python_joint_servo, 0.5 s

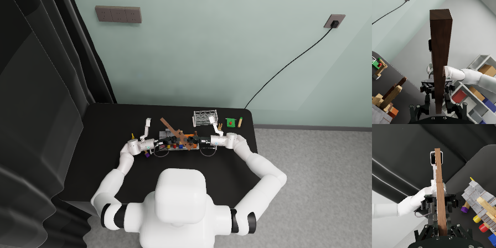R joints 68 43 -94 -71 101 15 60, 455 -23 210, 1 100 0, 71 0 -71, 14. L joints -26 30 33 -75 -68 28 -59, 457 26 208, 18 -97 18, -71 0 71, 29. Camera -137 -11 1309, 53 0 -85, 3 -100 3
right.servo_j([1.178, 0.753, -1.637, -1.247, 1.770, 0.258, 1.050])
right.gripper.move(0.014)
left.servo_j([-0.451, 0.528, 0.582, -1.301, -1.192, 0.480, -1.026])
left.gripper.move(0.029)

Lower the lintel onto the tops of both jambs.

right.servo_j([1.179, 0.753, -1.638, -1.248, 1.770, 0.258, 1.050])
right.gripper.move(0.000)
left.servo_j([-0.461, 0.514, 0.590, -1.302, -1.189, 0.488, -1.018])
left.gripper.move(0.000)
